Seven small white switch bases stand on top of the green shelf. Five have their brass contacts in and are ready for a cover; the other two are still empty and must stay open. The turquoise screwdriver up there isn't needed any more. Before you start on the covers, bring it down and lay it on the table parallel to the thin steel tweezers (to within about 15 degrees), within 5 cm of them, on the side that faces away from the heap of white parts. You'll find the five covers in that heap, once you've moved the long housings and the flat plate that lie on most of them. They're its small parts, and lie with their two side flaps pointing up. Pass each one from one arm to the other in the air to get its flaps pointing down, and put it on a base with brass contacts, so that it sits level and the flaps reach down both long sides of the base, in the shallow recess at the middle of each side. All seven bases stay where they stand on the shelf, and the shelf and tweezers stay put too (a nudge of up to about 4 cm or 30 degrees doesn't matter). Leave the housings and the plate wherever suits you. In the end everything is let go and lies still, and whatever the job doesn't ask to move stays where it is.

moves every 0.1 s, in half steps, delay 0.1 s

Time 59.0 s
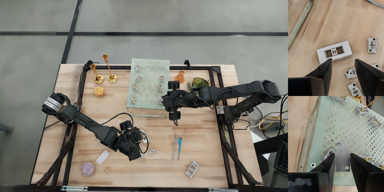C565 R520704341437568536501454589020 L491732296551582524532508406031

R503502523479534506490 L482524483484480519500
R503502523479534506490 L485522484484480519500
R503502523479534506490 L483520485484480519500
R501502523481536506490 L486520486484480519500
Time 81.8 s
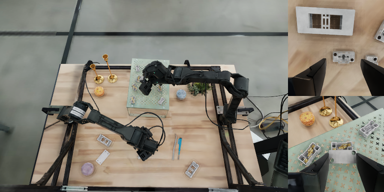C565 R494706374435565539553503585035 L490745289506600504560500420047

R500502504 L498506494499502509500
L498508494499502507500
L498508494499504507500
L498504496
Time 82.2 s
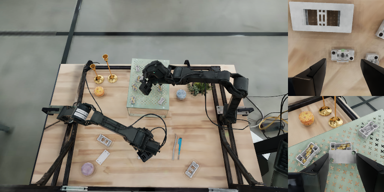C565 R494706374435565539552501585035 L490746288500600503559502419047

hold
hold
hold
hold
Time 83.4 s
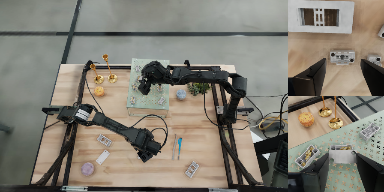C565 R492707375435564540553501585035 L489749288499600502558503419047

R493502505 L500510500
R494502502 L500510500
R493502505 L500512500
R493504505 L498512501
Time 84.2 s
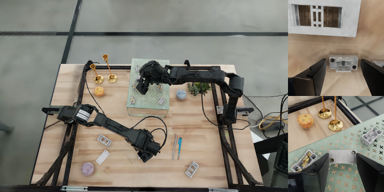C565 R490708377434564540552500585035 L489753288499600502560503420047

R498506501
R501506502 L500500500500500500460
R500506500 L500500500500500500460
R498504501 L500500500500500500465
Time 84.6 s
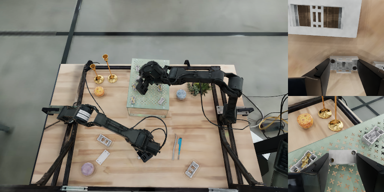C565 R489709377434564540552500585035 L489753288499600502560503420036

R496502502 L498502501500500500465
R494502502498500496490 L500500500500500500465
R495500504498500494490
R497502503492500486490
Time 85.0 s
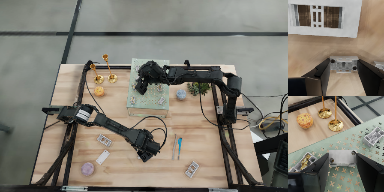C565 R488709377435565540552500585035 L489753288499600502560502420036

R499502503487500479490
R498502501486500476490
R498504501486500476490
R500504500491500484490
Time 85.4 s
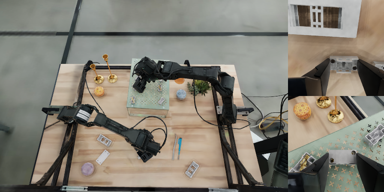C565 R488710378445576534552499586035 L489753288499600502560503420036

R503504501494500491490
R500506500
hold
hold
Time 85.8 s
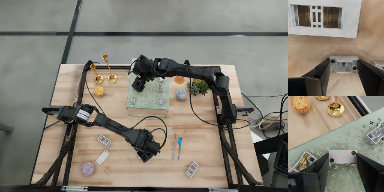C565 R488711378449580531551499586035 L489753288499600502560503420036

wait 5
R499500498500500500514 L500494500
R499500498500500500510 L500488500
R499500498500500500508 L500478500
L500472500
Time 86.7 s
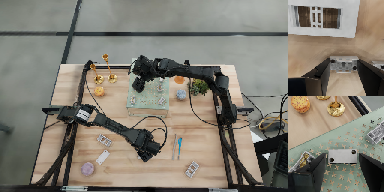C565 R488711378449581531552500586045 L490752288499600502560502420036

R500488500 L500462500501498493490
R500478500 L502454499502496488490
R500466500 L502442499503494481490
R500462500 L501434502506492478490
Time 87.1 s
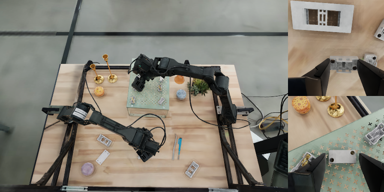C565 R488709378449581531552500586045 L490744288504600503561500421036

R503456471497504503500 L501432528505492476490
R508452441491508506500 L500436554505492474490
R508454430484514509487 L500446563505490476490
R506456439479520511487 L500450554505490476490
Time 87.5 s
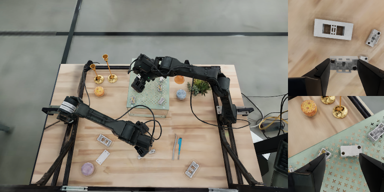C565 R488701370449581529555504584042 L490732295521598508565492424036

R505476459477522512491 L500464537505492476490
R504492468477520512500 L501472528507492474490
R502500473477520512500 L501480523505490474490
R502498473477520512500 L501478523505490476490
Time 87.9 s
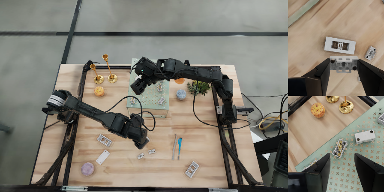C565 R490697363447581525566521573032 L490725302536592513567484428036

R502496473476520514500 L501478523505490476490
R503498475477520512500 L501478523505492474490
R503498475477520512500 L500478522505492474490
R502498473477520512500 L499478524505490476490
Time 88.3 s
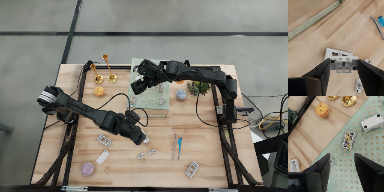C565 R491696358444580520573537558032 L491721306551584519568475431036

R503498475477520512500 L501478523505490476490
R503496475477520513500 L501478523505490476490
R502498473477522512500 L498480522507492475490
R502498473477522512500 L500478522507492474490
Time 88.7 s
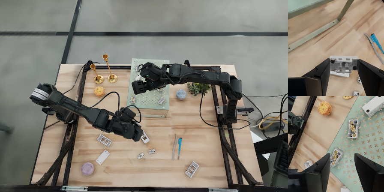C565 R491696353440578516576551540032 L491716311563573526567466434036

R502496473477520512500 L501478523505490474490
R503496475477520513500 L501478523505490476490
R503498475477520513500 L499478524505490476490
R503498475477520512500 L498476522505492474490
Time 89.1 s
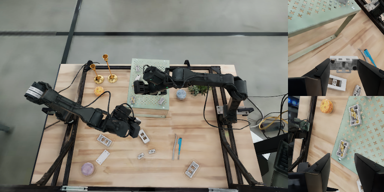C565 R492696349436576513576562520032 L491712315573560533564457437036

R502498473477520512500 L500478522505492476490
R502496473477520512500 L500480522505492476490
R503496475477520512500 L499478524505490476490
R503496475477520512500 L499478524505490476490
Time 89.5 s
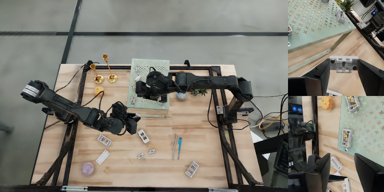C565 R493696343432572510572569498032 L492708320580546539560449438036

R501498487486514508500 L499484513504494483490
R501496487488512507500 L498486512503496486490
R502496484484514509500 L500486515504494483490
R503498486486512508500 L500486515505494485490
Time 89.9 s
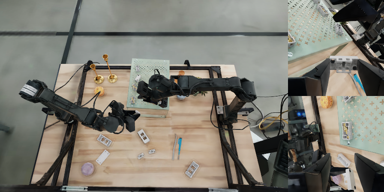C565 R494696340429569509568572483032 L492704323583534544555443439036

R502498484488512507500 L499488513503494486490
R503498486488512507500 L499488513503496486490
R503498486486512508500 L499486513503496486490
R500498489490508506500 L499490509503496490490
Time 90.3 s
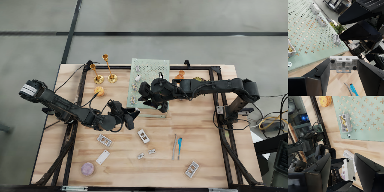C565 R494697337426567509562573470032 L492702325585524547551439440036

R501492487488512507500 L499486513503494486490
R502484480480518510500 L499484518504492479490
R502482480477520512500 L499480520505490476490
R501484482477520512500 L499482518505490476490
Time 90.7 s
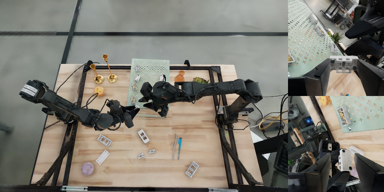C565 R495695334423563510554572456032 L492699328585513552546435440036

R502486484480518510500 L498484516504492479490
R503486486484514509500 L499488513504494483490
R501492491491508506500 L500492506503498492490
R499496498 L499498503
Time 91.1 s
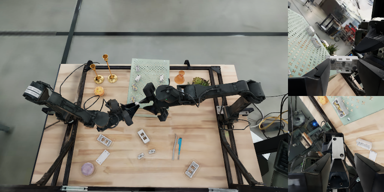C565 R495693331421560511544569442032 L492695331583500556540431440036

R500498500
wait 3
R494500502
R490504506502498504500
R481506508502498506500
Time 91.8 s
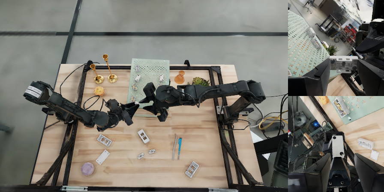C565 R495693331420559512542569441032 L492696331583500556541431440036

R478510509502498506500
R479514506
R481512506
R488508503
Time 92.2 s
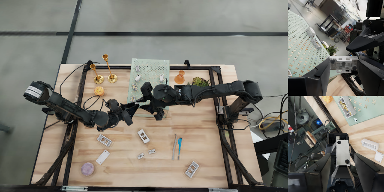C565 R491695333418556512541571442032 L492696331583500556541431440036

R494504500
hold
hold
R497498499501500502468
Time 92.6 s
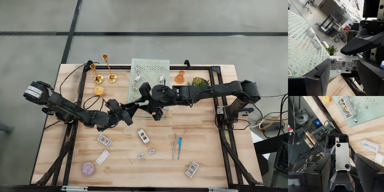C565 R490696333418557511541571442032 L492696331583500556541431440036

R499498498501500502468
R500502500502500499480
R500500500500500500481
R499498498500500500481 L500500500500500500514
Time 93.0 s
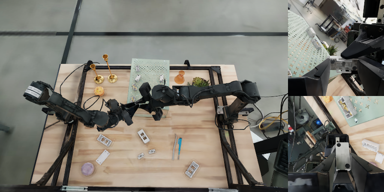C565 R489696333418556512541571443020 L492696331583500556541431440036

L500500500500500500513
L500500500500500500512
hold
R501500502 L497500499
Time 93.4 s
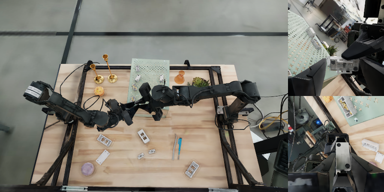C565 R489696333418556511541571443020 L492695331583500556541431440047

R503500503 L495500498
R506498504 L488500492
R509498507 L482502488
R509498507502498499490 L481502484
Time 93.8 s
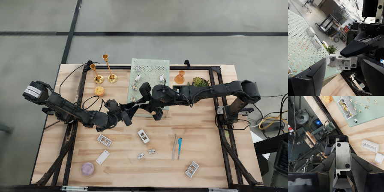C565 R490696333418556512541571443020 L490695330583500556540431439047

R507500508504498498490 L481504484501502502500
R505504513512496493490 L485508484505506507500
R502508516520494485490 L491512482508512510500
R498510522527492481490 L498518479510516513500
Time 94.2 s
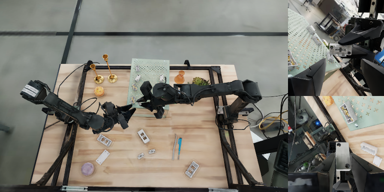C565 R491696335420558513544573448020 L487696327585501553540433437047

R497514525530490479490 L504518477512520514500
R498516527532490478490 L505520476513522516500
R498514527534490478490 L504522477514522518500
R498514527533490476490 L504522477514520518500
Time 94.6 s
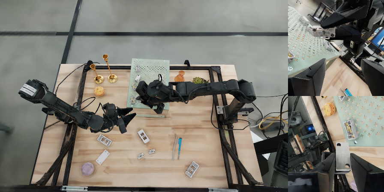C565 R491698341428566521558574467020 L487700322591506541537443427047

R496512528534490478490 L504522479513520516500
R495514526532492478490 L504522479513522516500
R497514525532492478490 L502522480513522516500
R498512527532490478490 L504524477514522518500
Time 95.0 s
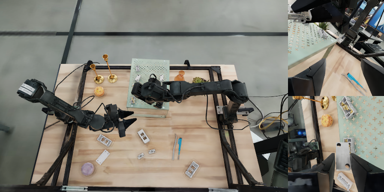C565 R490700346436570532571570488020 L488705318595514528532454417047

R497512525531490476490 L504524477514520518500
R496512528531490476490 L504522479513520516500
R498512527532490478490 L504520477513520516500
R499508518521494487490 L502512484508514510500
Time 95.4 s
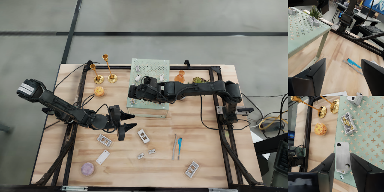C565 R489703351445571544581558508020 L489709314596524517524465410047

R499506513519496488490 L501510487506512509500
R498508516520494485490 L502512488508514510500
R498508516520494485490 L503512486509514511500
R498506516518494486490 L503512486508512510500
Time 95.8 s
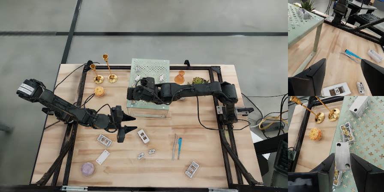C565 R488704354450569552586548519020 L489712311595530508518471406047

R497506514519496488490 L502512488506510510500
R498506512517494489490 L502512488506512509500
R498506512515496490490 L500510489507510508500
R498506512511496491490 L501510491505508507500
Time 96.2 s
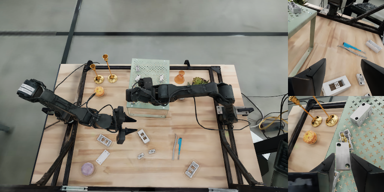C565 R487705357453567558588538528020 L490714308593536503512476404047

R497504510510496494490 L501508493505508507500
R499502507510496494490 L501508493505508507500
R500504506510498494490 L501508493505506507500
R500506506510498492490 L501508493504506505500
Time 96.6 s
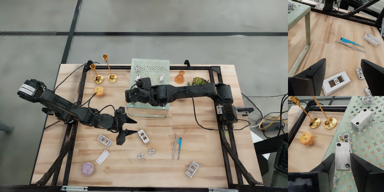C565 R487706359455564562589531532020 L490716307591541499508480402047

R499504507509498494490 L501506493504506505500
R500502504505498496490 L501508493504508505500
R501502502 L501506493504508505500
R501502502503498497490 L501508493505508507500
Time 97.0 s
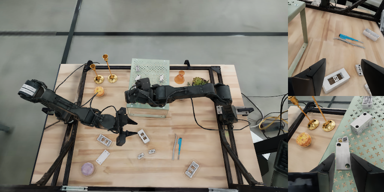C565 R487706360456563564590527535020 L490717306590544496504483402047

R499500503 L499506492505506507500
R499500503506500498490 L501506493504506505500
R499502503 L500508494504506505500
L500506496504504505500
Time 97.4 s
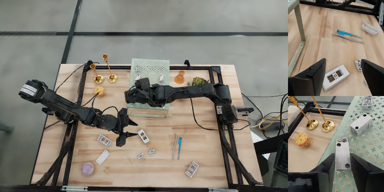C565 R487707360457562565590525536020 L490719304588547493500485401047

hold
hold
hold
hold
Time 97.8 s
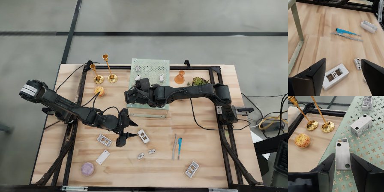C565 R487707360457562566590524536020 L490719304587549492499486401047

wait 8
L501502497501502502500
L507508491507506506500
L515514483513512512500
L520518475520518518500
L524526464524524523500
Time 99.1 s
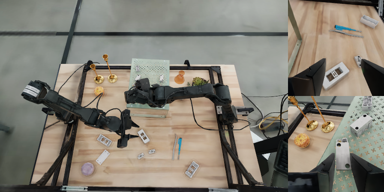C565 R487707360457562566590524536020 L492721302583554491494493400047

L527532459527528528500
L524536453528532532500
L521540455529536534500
L515544453530540536500
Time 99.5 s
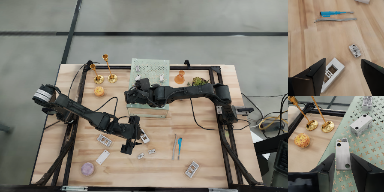C565 R487707360457562566590524536020 L497728294568572487474507404047

L510544455528544536500
L504544457526544537500
L499544460523542536500
L491540463520542533500
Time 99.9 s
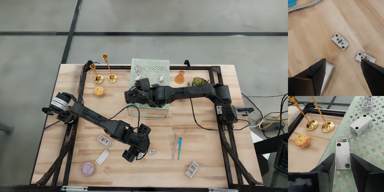C565 R487707360457562566590524536020 L498737285542589485444513418047

L485536467515540533500
L482532473513536532500
L485526478509530527500
L484522483506526521500
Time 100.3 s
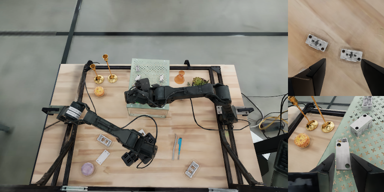C565 R487707360457562566590524536020 L495744279517598487423505437047

L487516488504518516500
L492508490502512510500
L498502496
hold
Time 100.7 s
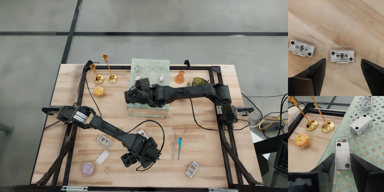C565 R487707360457562566590524536020 L492747277506599488416498446047

hold
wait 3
R499502503500498500490 L500504500
R498502512502498499490 L499510498
R496504512 L499514498500498500500
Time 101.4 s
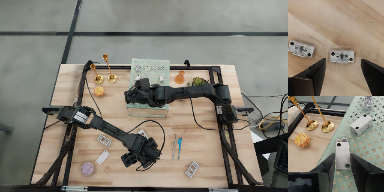C565 R487707361457562566590524537020 L493747277506599488416498446047

R496502512500498500490 L502518499
R496504510 L502516499
R498504505 L500512500
R499502507503498501490 L500510500
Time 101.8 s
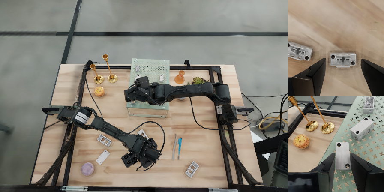C565 R486708363456562565590524538020 L493750277506599488416498446047

R497504510 L500512500500498500500
R496502510 L502512499
R497500508500498500490 L499510498
R497504503 L498506501
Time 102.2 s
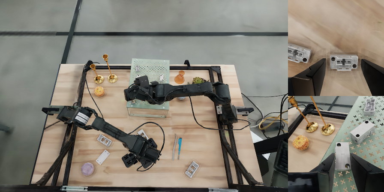C565 R485708365455561566589524539020 L493753277506599488417498445047

R498506505 L498504501
R499506503
R501506502
R500506500 L502498499500500500460
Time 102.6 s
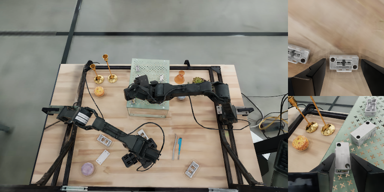C565 R485709366455561565589524539020 L493753277506599488417498445047

R498506501 L500498500500500500460
R497504499 L502498499500500500465
L500502500500500500465
R495500498501500497490 L500500500500500500465
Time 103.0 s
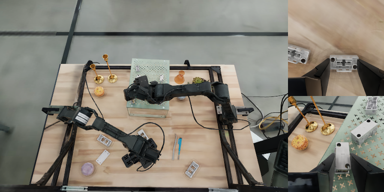C565 R485710365455561565589524539020 L493753277506599488417498445036

R495500498504500494490
R497502497507500484490
R497502499510500477490
R497502499511500474490
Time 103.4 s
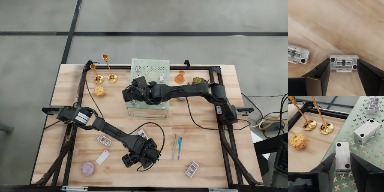C565 R484710365459562567590516540020 L493753277506599488417498445036

R497504499512500476490
R500504500508500484490
R503502501505500491490
R500502500
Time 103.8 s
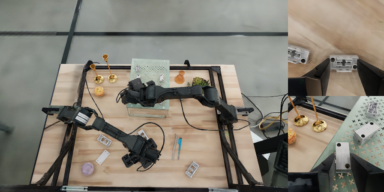C565 R483711365468562571591500541020 L493753277506599488417498445036

hold
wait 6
R500502500500500500514 L502494499
R500502500499500498508 L500488500
R501500502499500498507 L499480498
